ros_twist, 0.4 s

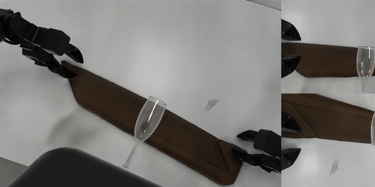R 255 -250 25, 6 50 -87, 99 -11 1, 34. L 314 253 70, -3 -50 -86, -100 7 0, 32. Camera 144 4 966, 17 6 -98, 31 -95 0

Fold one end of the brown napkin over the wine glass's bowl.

right_twist: {linear: {x: -0.011, y: 0.004, z: 0.091}, angular: {x: -0.01, y: 0.00, z: 0.00}}
right_gripper: {position: 0.034}
left_twist: {linear: {x: 0.000, y: 0.000, z: 0.000}, angular: {x: 0.00, y: 0.00, z: 0.00}}
left_gripper: {position: 0.032}
